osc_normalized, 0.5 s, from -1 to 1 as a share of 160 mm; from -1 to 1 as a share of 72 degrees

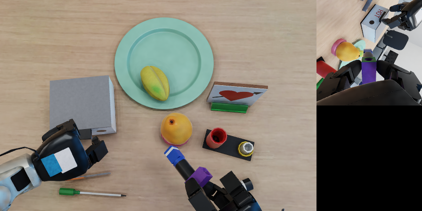R 162 -48 153, 75 56 -35, 1 52 85, 23, tips -7 65 133, -8 96 127, -46 39 61. L 244 184 97, 50 4 -86, 8 -100 0, 57, tips 6 51 126, 7 118 133, 44 45 57. Camera 145 10 728, 27 1 -96, -1 -100 -2

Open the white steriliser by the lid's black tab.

[0.000, 0.000, 0.000, 0.000, 0.000, 0.000, 0.95, 0.000, 0.000, 0.000, 0.000, 0.000, 0.000, 0.000, 0.000, 0.000, 0.063, 0.004, -0.144, 0.000, 0.000, 0.002, -0.37, 0.000, 0.000, 0.000, 0.000, 0.000, 0.000, 0.000, 0.000, 0.000]
